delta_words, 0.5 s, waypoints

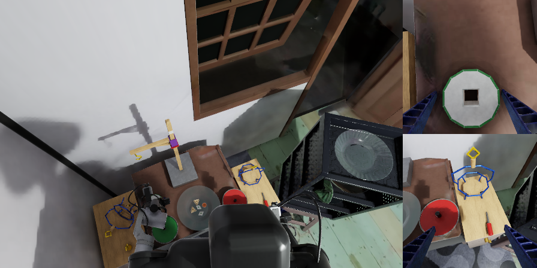R 275 1136 199, -15 61 78, 98 1 17, 103. L -272 1322 269, -16 87 47, 95 0 32, 97. Camera 1342, -1 89 46, 100 1 0

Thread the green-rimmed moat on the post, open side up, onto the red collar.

L right 2 down 3 away 2 tipaway 0 close 63
